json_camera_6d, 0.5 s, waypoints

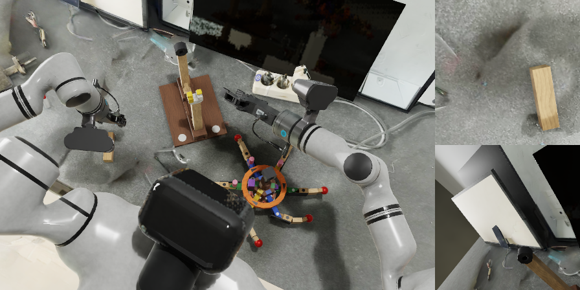R 36 -110 878, -65 -46 60, 68 -2 73, 42. L -275 -61 1031, -4 14 99, -98 -17 -1, 46. Camera 1013, 0 -38 -93
{"right": {"position": [0.036, -0.110, 0.878], "rotation": [0.331, -0.885, -0.327, 0.681, -0.016, 0.732], "gripper": 0.042}, "left": {"position": [-0.275, -0.061, 1.031], "rotation": [-0.169, 0.975, -0.145, -0.985, -0.172, -0.011], "gripper": 0.046}}

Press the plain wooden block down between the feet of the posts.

{"right": {"position": [0.036, -0.110, 0.878], "rotation": [0.330, -0.885, -0.328, 0.681, -0.017, 0.732], "gripper": 0.043}, "left": {"position": [-0.294, -0.062, 1.037], "rotation": [0.032, 0.956, -0.291, -0.999, 0.027, -0.020], "gripper": 0.046}}
